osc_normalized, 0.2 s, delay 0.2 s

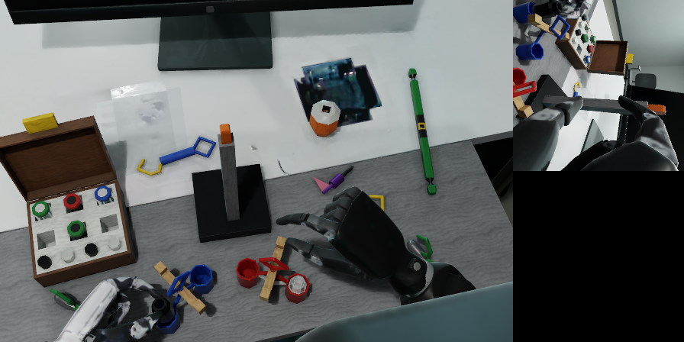R 358 -12 220, 47 81 -35, 30 22 93, 36, tips 3 86 173, 5 145 186, -7 91 119, -27 92 121, -46 95 119. L 336 173 97, -8 -96 -27, 100 -8 0, 18, tips 14 107 163, 16 150 170, 22 103 108, 41 105 108, 58 110 104. Camera 107 80 868, 47 -10 -88, -20 -98 0

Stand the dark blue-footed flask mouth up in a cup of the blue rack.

[0.000, 0.000, 0.000, 0.000, 0.000, 0.000, 0.12, 0.000, 0.000, 0.000, 0.000, 0.000, 0.000, 0.000, 0.000, 0.000, 0.000, 0.000, 0.000, 0.000, 0.000, 0.000, -0.002, -0.001, -0.026, 0.000, 0.000, 0.000, 0.87, 0.000, 0.000, 0.000, 0.000, 0.000, 0.000, 0.000, 0.000, 0.000, 0.000, 0.000, 0.000, 0.000, 0.000, 0.000]
